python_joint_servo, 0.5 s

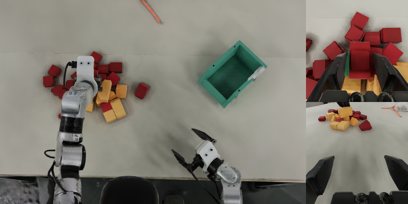R joints 3 -31 -6 -17 22 13 47, 253 -126 56, 63 71 -30, 74 -67 -4, 82. L joints -75 24 -3 48 -30 65 12, 448 164 54, 58 0 -81, 0 -100 0, 41. Camera 45 -40 1227, 27 1 -96, 3 -100 0
right.servo_j([0.060, -0.546, -0.108, -0.300, 0.387, 0.228, 0.821])
right.gripper.move(0.082)
left.servo_j([-1.317, 0.413, -0.058, 0.844, -0.524, 1.140, 0.212])
left.gripper.move(0.041)

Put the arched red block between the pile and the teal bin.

left.servo_j([-1.321, 0.410, -0.065, 0.866, -0.515, 1.116, 0.205])
left.gripper.move(0.038)
